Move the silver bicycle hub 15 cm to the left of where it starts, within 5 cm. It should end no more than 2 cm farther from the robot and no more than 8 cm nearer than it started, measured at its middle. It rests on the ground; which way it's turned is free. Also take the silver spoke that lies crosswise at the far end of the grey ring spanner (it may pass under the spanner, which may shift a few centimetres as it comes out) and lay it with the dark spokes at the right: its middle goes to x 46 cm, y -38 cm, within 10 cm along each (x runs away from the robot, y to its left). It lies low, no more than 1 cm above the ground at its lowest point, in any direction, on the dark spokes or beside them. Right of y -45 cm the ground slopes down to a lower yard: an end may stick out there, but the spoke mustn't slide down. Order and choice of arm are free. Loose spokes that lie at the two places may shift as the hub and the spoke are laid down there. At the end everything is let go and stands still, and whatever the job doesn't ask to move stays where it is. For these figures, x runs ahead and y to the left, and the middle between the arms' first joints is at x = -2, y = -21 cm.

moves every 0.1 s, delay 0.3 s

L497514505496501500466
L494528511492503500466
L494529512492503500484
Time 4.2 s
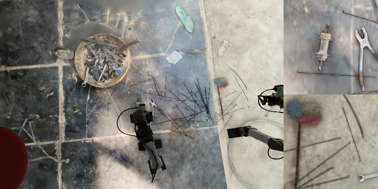C582 R715758287494586551599499515098 L496760257495587548599500511098

L493532513490504500500
L492531513491505501500
L491537516489506501500
L493529511491505501500
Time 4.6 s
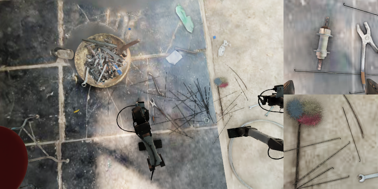C582 R715758287494586551599499515098 L495769260497591541599499510065

L493529511492505501500
L492530513492505501500
L491537515489506501500
L493530511491505501500
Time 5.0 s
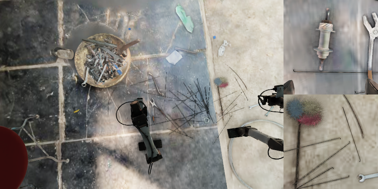C582 R715758287494586551599499515098 L493780264499595530600499507065

L494531509491505501500
L495532509492506501500
L495538510490506500500
L497533507490506500500
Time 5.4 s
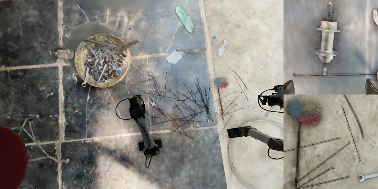C582 R715758287494586551599499515098 L490790268500598520600499504065

L499527505492506500500
L500522504494506501500
L501521503495505501500
L502520502495505501500
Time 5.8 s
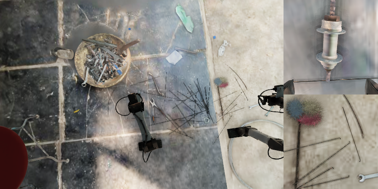C582 R715758287494586551599499515098 L488801270502600510600498501065

L502517502495504500500
L502514502496504500500
L502513502497504500500
L502511502498504501500
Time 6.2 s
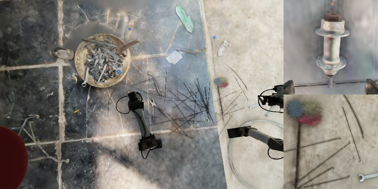C582 R715758287494586551599499515098 L488808271502600504600498499065

L502511502497504500500
L502512502497504500500
L502510502498503500500
L502506502499503500500
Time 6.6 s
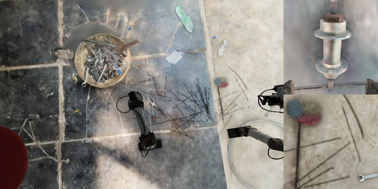C582 R715758287494586551599499515098 L488811271502600501600498497065

L502503502499503500500
L502503502499503500500
L502502502499503500500
L502502502
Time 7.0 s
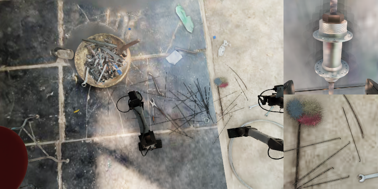C582 R715758287494586551599499515098 L488813271502600499600498497065

L502501502
L502501502
L502501502
L502501502
L502501503
L502501503
L501500503
L500498503
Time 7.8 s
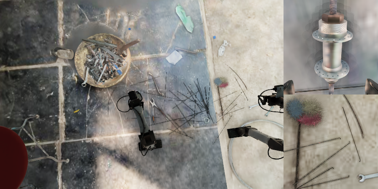C582 R715758287494586551599499515098 L488814271502600498600498496065

L500498502
L500498502
L500498502
L500498502
L500498502
L500498502
L500498503
L500498502
L500498503
L500498502
L500498502
L500498502
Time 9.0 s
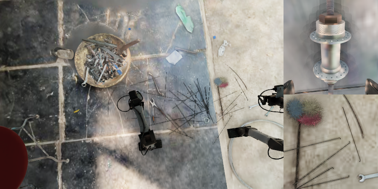C582 R715758287494586551599499515098 L488814271502600498600497494065

L500513502
L500526501
L501530496
L503532491497500499500
L502528493
L502526493
L503523493
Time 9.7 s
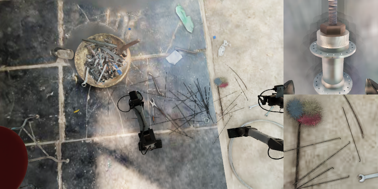C582 R715758287494586551599499515098 L488820272502600500600499494065

L502519493
L502516494
L502515495
L502515495
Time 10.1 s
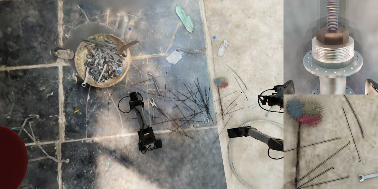C582 R715758287494586551599499515098 L488827271501600500600499494065

L502514494
L502514494
L502511494
L502509495
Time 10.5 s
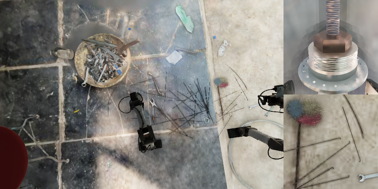C582 R715758287494586551599499515098 L488830271501600500600499494065

L502507495
L501506496
L501506495
L501506495
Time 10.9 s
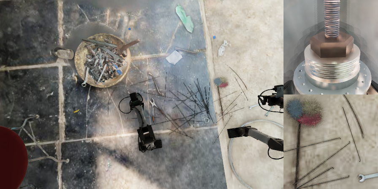C582 R715758287494586551599499515098 L488832271502600500600498494065

L501505495
L502505495
L501505496
L501505495
L501505496
L501505496
L501505496
L501505496
L501505496
L501505496
L501503497
L501502498
hold
L500500499500500500460
L500500500500500500460
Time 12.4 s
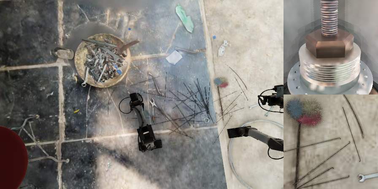C582 R715758287494586551599499515098 L489833270502600499600498494065

L500500500500500500460
L500500500500500500471
L500500500500500500472
L500500500500500500472
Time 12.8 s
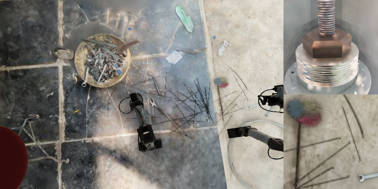C582 R715758287494586551599499515098 L489834270502600498600498494029

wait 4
L496483499
L493466498
L478462497
L462460506508500503490
L451462505509499504490
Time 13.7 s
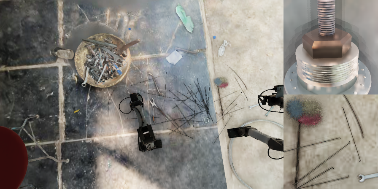C582 R715758287494586551599499515098 L490833268503600495600496494029

L464468504508500503490
L464474503508502503490
L461478501507502503490
L453479498507501502490
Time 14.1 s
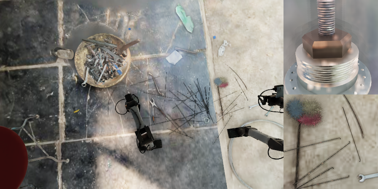C582 R715758287494586551599499515098 L481827265504600492600495495029

L460482500506501502490
L462488499505502502490
L461492497504502502490
L456492496504501502490
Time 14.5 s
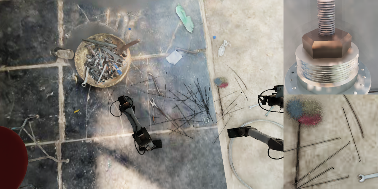C582 R715758287494586551599499515098 L470825262503600495600497495029

L461490498505501502490
L471496501505501503490
L480501504505501503490
L484504505504501502490
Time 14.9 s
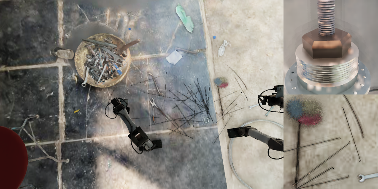C582 R715758287494586551599499515098 L459827259504600494600496494029

L487505501503500501490
L488504499503499501490
L489502499503499501490
L492502498
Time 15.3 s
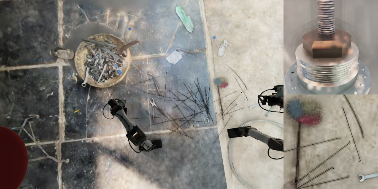C582 R715758287494586551599499515098 L455830259503600496600497492029

L492502498
L492502498
L492503498
L492502498
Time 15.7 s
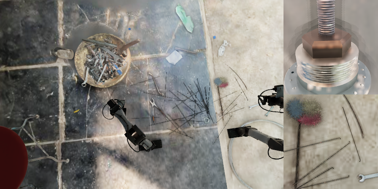C582 R715758287494586551599499515098 L453833259503600496600497492029

L493502497
L494502496
L494502496
L494502496
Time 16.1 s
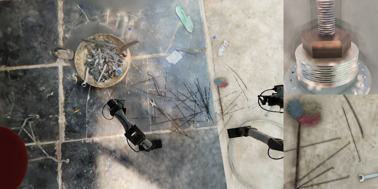C582 R715758287494586551599499515098 L452834260503600497600497491029

L495502496
L495502496
L495502496
L495502496
L495502496
L495502496
L495502496
L495502496
L495502496500498500536
L495502496500498500536
L496501496500498500528
L500500498
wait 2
